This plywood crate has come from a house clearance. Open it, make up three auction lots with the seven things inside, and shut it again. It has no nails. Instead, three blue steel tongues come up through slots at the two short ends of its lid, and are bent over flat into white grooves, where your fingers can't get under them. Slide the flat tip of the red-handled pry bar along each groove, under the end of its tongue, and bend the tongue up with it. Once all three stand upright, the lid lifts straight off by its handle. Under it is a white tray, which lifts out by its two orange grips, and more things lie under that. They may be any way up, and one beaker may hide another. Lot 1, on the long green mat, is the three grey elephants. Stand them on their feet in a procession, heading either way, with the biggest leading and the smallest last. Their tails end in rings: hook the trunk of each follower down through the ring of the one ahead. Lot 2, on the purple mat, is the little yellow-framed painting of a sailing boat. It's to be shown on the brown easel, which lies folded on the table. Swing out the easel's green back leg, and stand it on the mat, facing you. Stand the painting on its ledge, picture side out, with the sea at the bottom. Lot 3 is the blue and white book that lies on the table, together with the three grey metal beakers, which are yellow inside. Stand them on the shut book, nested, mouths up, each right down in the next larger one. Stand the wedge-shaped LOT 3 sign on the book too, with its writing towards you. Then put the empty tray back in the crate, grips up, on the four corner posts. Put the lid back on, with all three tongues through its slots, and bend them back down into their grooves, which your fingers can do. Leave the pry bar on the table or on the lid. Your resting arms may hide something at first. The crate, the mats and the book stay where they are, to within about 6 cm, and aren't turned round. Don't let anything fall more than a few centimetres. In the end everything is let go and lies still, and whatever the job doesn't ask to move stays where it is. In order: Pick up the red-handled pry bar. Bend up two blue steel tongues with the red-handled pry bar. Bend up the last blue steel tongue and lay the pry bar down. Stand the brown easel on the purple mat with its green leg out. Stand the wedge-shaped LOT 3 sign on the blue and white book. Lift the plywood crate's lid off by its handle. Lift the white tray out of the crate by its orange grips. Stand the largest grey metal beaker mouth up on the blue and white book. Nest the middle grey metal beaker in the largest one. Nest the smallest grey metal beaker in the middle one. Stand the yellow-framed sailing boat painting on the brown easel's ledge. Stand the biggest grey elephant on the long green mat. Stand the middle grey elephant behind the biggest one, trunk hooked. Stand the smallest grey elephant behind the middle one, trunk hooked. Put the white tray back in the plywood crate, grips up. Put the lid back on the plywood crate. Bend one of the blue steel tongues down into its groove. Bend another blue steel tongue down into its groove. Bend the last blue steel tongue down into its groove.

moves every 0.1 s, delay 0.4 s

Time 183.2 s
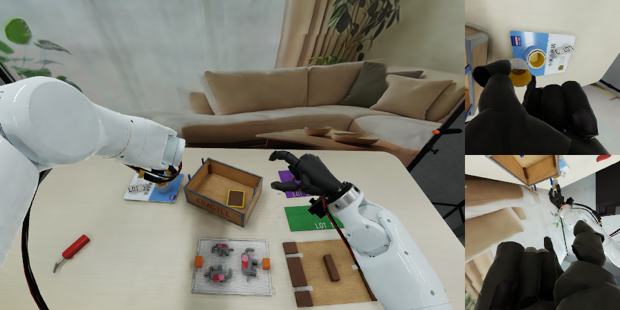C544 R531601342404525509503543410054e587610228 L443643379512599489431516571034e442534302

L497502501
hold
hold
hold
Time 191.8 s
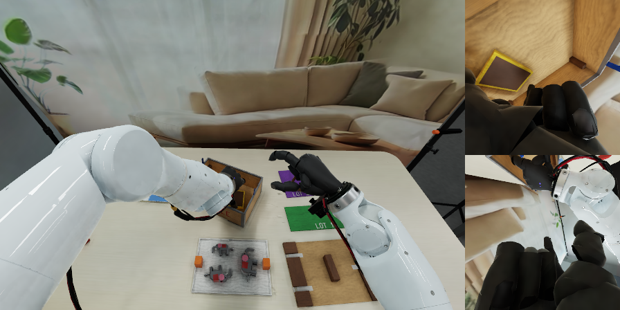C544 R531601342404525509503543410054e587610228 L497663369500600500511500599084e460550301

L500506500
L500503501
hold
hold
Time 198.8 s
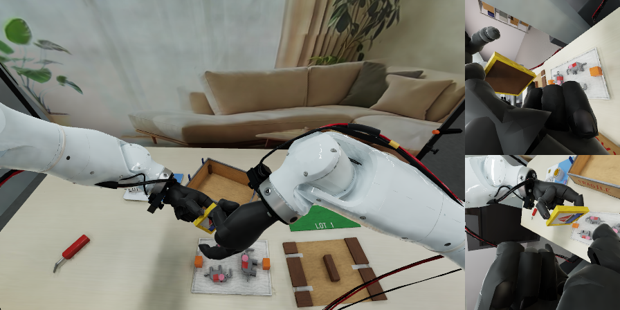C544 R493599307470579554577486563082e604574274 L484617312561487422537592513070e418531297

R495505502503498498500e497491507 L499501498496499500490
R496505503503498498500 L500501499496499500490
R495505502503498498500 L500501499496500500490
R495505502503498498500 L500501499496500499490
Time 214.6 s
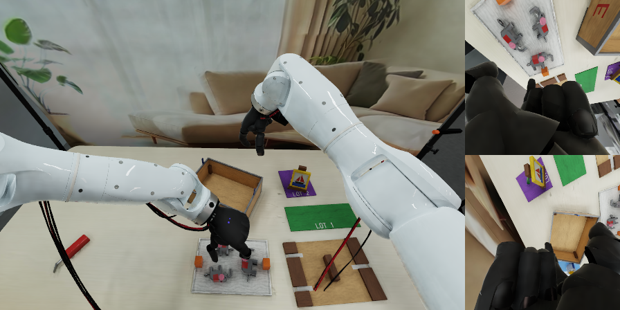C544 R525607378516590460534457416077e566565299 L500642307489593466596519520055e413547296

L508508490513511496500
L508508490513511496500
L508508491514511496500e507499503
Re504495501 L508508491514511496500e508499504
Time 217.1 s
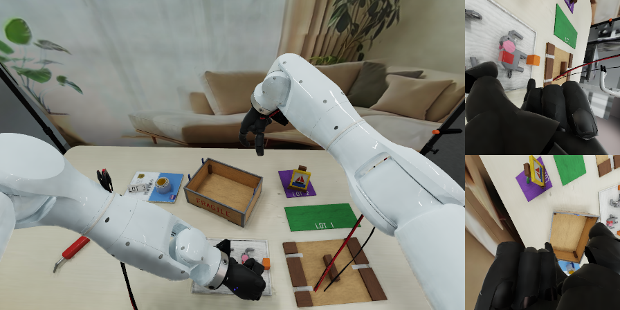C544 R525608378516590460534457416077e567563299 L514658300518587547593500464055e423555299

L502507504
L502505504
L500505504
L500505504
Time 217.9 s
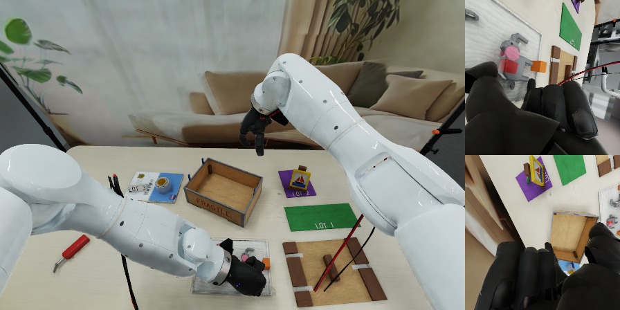C544 R525608378516590460534457416077e567563299 L515665304518587547594500465055e426560299

hold
L500500500500501500470
L500500500500501500470
L500500501500500500488
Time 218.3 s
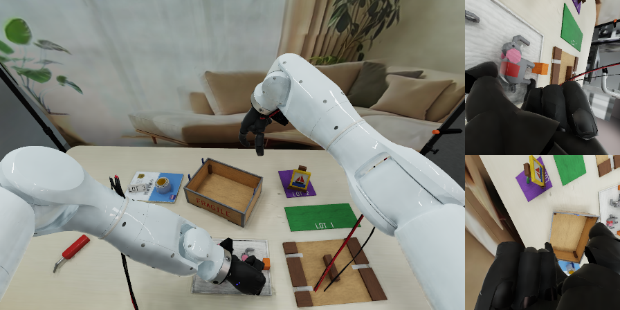C544 R525608378516590460534457416077e567563299 L515666305518587547594500465055e427561299

L500500500500500500488
L500500500500500500488
L500492500
L500484500
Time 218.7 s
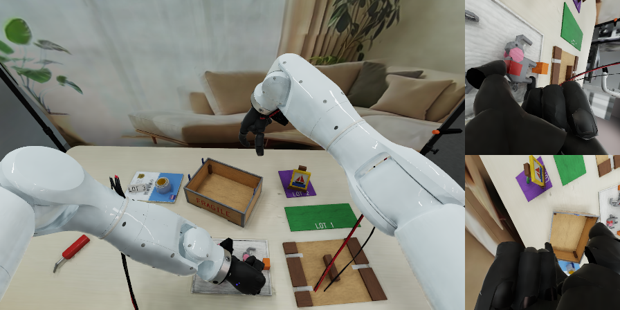C544 R525608378516590460534457416077e567563299 L515666305518587546593500464042e426560299

L500473500
L501466499
L502477499
L502492499
hold
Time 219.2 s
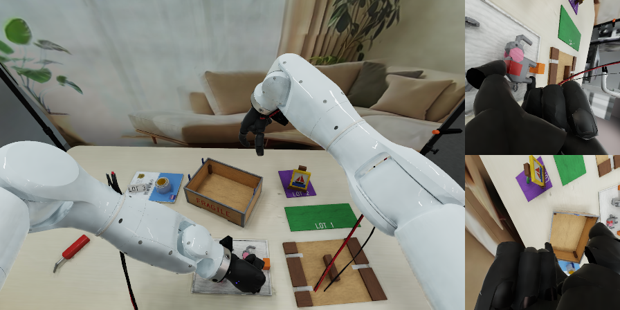C544 R525608378516590460534457416077e567563299 L515660305518587546593500464042e425557300

hold
hold
R490497494499497499469 L496490510505501506490
R481495487498493498469 L492480520510502512490
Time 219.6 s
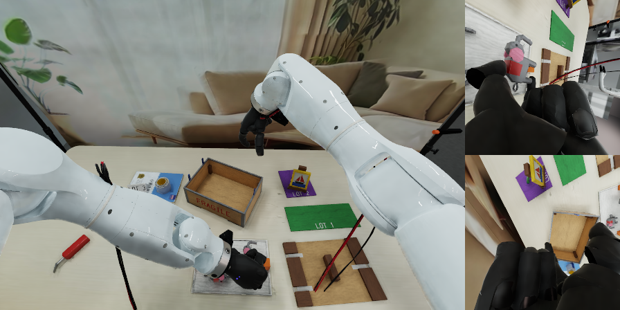C544 R525608378516590460534457416077e567563299 L515655305518586547593500464042e423551300

R482496490498494499490 L496482516508502508490
R482496490498494499500 L497482515507503508490
R481495486497493498500 L492479520510503512490
R483496490499494499500 L497482517508502507490
R483496490499494499500 L497482515508502508490
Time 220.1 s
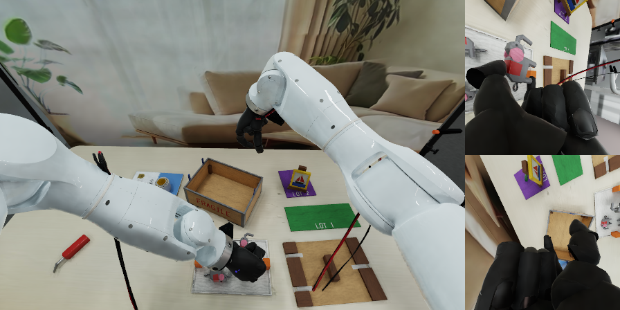C544 R520606375519589459538455419046e565563299 L513649311510583554592513463042e425545300

R480496486497493498500e494490503 L492480520510503512490
R482496489498494499500e496488503 L497482516508503508490
R485495492499495498500 L496483516508502508490
R481496488498493498500 L492479520510503512490
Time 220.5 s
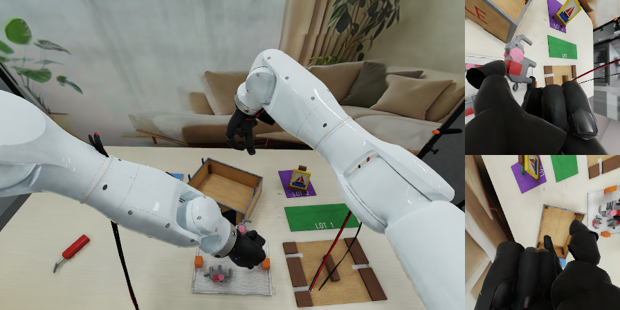C544 R514605370524588458543452424046e562562300 L510643317500577563588531463042e428536300

R483496490499494499500 L496482517507502508490e513479497
R484496489498495499500 L496483517507502508490
R481495486497493498500e491486502 L491480522510503512490
R483496490499494499500e494485502 L495483518508502508490
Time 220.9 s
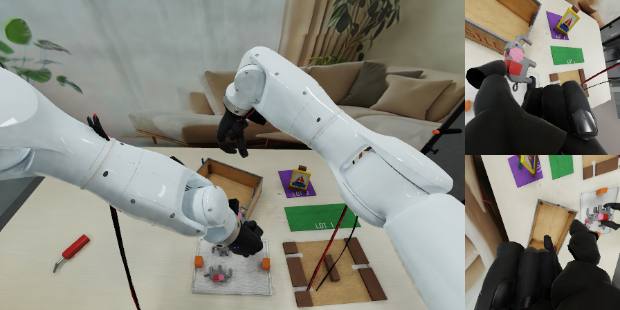C544 R506603365529586457550449430046e560559301 L507635326491567574580549465042e432528300

R490498493500496498500 L496484517508502507490
R488500490498495498500 L494484518508502509490
R486499489498494498500 L494483518508502509490
R491500493499497499500e498490501 L496490511505501505490
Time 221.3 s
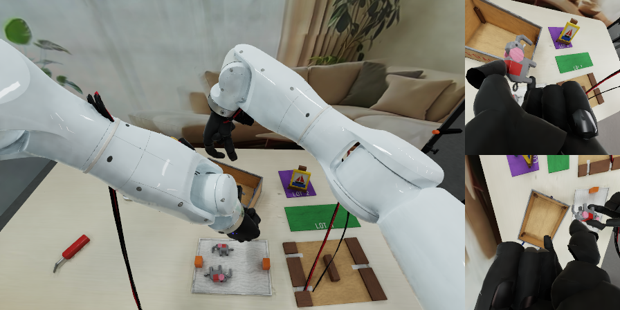C544 R499601361533584458555446436046e556556301 L505628332486558580573561469042e437520298

R499503497e506490501 L497492509504501504490
R505504499 L497492510504501505490
R504505498 L498491510504501504490
R501504497 L497493508504501503490
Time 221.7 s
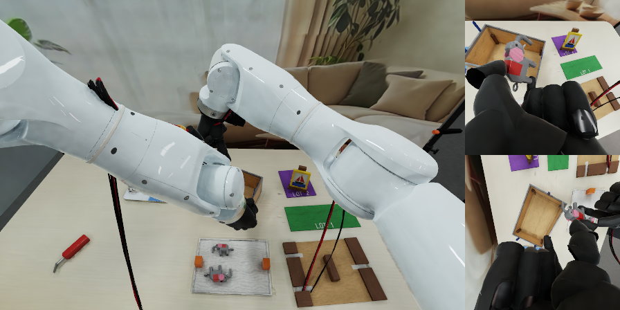C544 R494601357536583457558444441046e554554301 L503623338483548586565571473042e441516296

R501505498 L497495507503500503490
R501504498e505495500 L498495506503500503490
R502504498e505493500 L498494506503501503490
R504503500 L498494506503501503490
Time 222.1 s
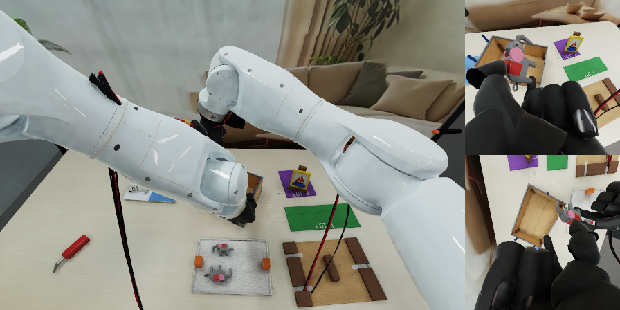C544 R495602356537583458557444440046e556552302 L502620341481543588561576476042e443514296

R502502499 L498496505502500502490
R500501499 L499498503
Le505497498
Le505497498
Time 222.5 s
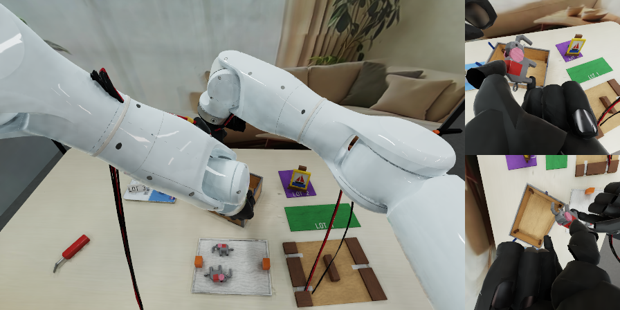C544 R496604356537583458557444440046e557551302 L501618343480539590558579478042e444512295

hold
hold
hold
hold
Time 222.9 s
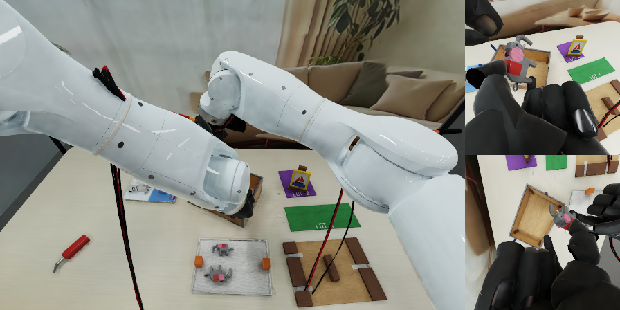C544 R496604355537583458557444440046e558551302 L501618343480538590556580479042e445511294

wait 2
R504507497
R507512495
R509513494
R505507497
R503506497
R503506497
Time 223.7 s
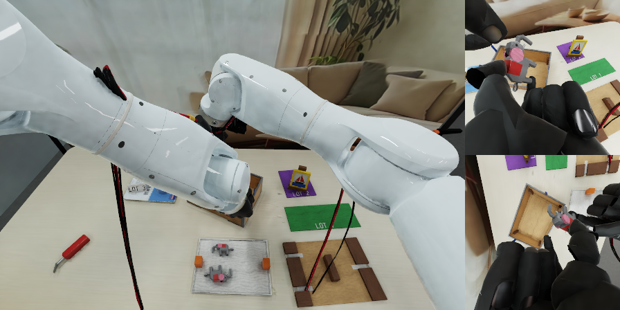C544 R497605355537583458557444440046e559552302 L501618344480538590557580479042e446511294

R504507496
R504506497
R503506497
R503506497
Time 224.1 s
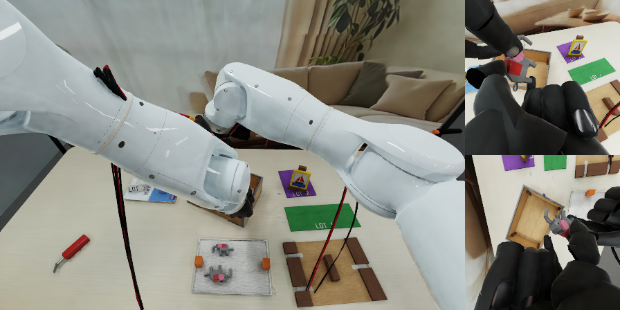C544 R499609353537583458557444440046e562554301 L501617344480538590557580479042e446511294

R502505497
R502502499
Re500495501
hold
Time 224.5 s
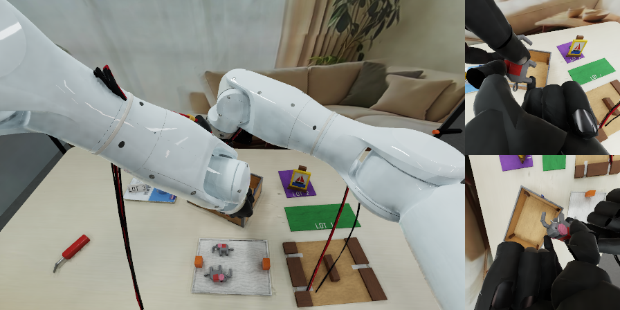C544 R500612352537583458557444440046e564555301 L501618344480538590557580479042e446511294

hold
hold
R500499500500500499462
R500500500500500499462
